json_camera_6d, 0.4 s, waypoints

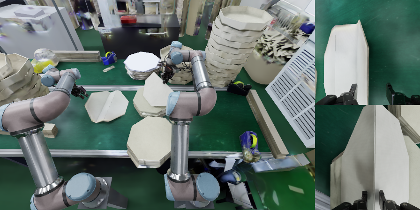R 63 -191 1137, -23 72 65, -81 23 -54, 23. L -609 -70 1147, 52 59 62, -85 26 46, 52. Camera 970, 1 -63 -77
{"right": {"position": [0.063, -0.191, 1.137], "rotation": [0.544, 0.650, -0.531, -0.807, 0.232, -0.544], "gripper": 0.023}, "left": {"position": [-0.609, -0.070, 1.147], "rotation": [-0.114, 0.766, -0.633, -0.848, 0.257, 0.464], "gripper": 0.052}}

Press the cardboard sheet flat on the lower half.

{"right": {"position": [0.062, -0.188, 1.138], "rotation": [0.544, 0.652, -0.528, -0.807, 0.234, -0.543], "gripper": 0.023}, "left": {"position": [-0.610, -0.070, 1.147], "rotation": [-0.116, 0.767, -0.631, -0.847, 0.256, 0.467], "gripper": 0.052}}
